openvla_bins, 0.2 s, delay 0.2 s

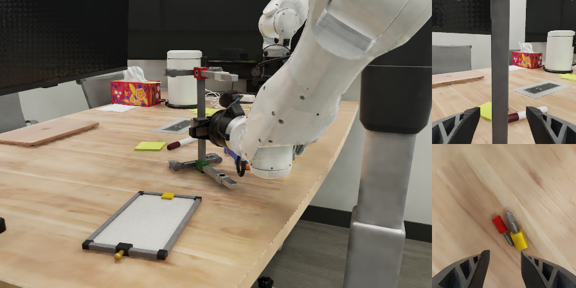R 172 -108 1085, -1 96 27, -88 13 -46, 26. L -32 -51 814, -49 -23 84, 87 -14 47, 39. Camera 294, 0 -96 -27

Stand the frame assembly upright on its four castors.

128 128 128 128 128 128 82 128 128 128 128 128 128 0
